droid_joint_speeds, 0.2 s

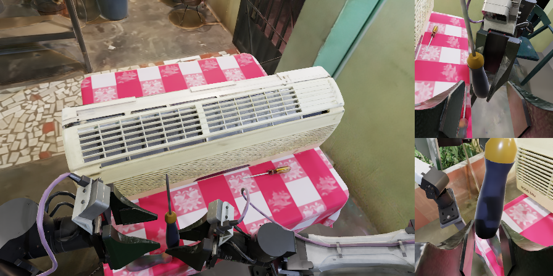R joints 72 48 13 36 4 12, 102 -4 210, 37 93 3, 91 -36 -22, 32. L joints -40 47 33 13 51 -15, 118 35 286, 0 -100 -1, -96 0 28, 56. Camera -20 15 777, 54 -22 -81, -23 -97 11

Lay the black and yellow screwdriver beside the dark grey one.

[0.02, 0.01, -0.01, 0.03, 0.03, 0.00, 1.00, 0.00, 0.00, 0.00, 0.00, 0.00, 0.00, 0.35]
